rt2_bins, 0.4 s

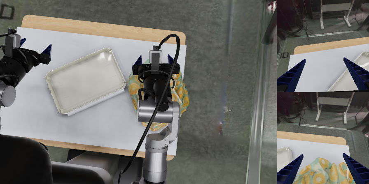R 444 -234 175, 81 10 -58, 14 -99 2, 103. L 445 221 180, 82 -11 -56, -13 -99 2, 103. Camera 183 -201 1033, 14 2 -99, 12 -99 0

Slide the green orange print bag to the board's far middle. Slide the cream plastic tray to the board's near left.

0 108 110 147 128 141 149 0 127 118 120 130 145 107 21
